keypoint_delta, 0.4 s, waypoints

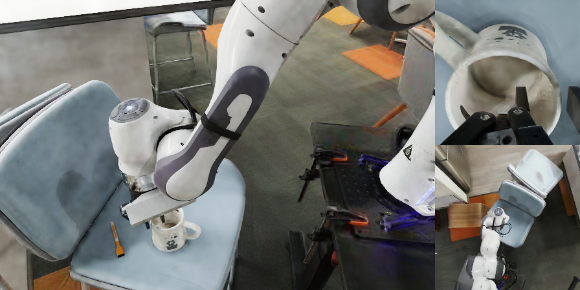R -131 643 412, 2 100 0, -89 2 -46, 36. Camera 750, 3 68 74, 100 -4 0

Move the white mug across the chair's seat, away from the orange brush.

R495515501498501502490499498
